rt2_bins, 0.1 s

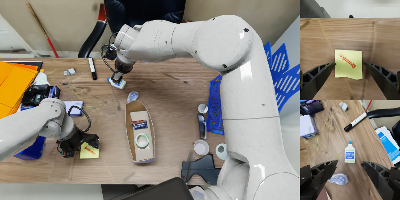R 549 -50 95, 23 25 -94, 72 -69 -1, 67. L 304 176 20, -24 -8 -97, 26 96 -14, 78. Camera 90 -23 770, 40 -15 -90, -34 -94 0

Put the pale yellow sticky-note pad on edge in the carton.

0 128 128 128 128 128 128 38 127 127 128 128 128 128 0
